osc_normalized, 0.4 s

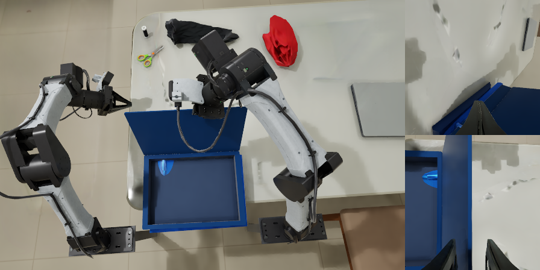R 321 -23 345, 11 45 -88, 99 -2 12, 27. L 438 215 169, 10 -82 -57, 1 -57 82, 0. Camera 26 -32 952, 34 -1 -94, -6 -100 -2

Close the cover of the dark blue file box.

[-0.160, 0.000, -0.143, -0.007, -0.011, -0.003, 0.46, 0.000, 0.000, 0.000, 0.000, 0.000, 0.000, 1.00]
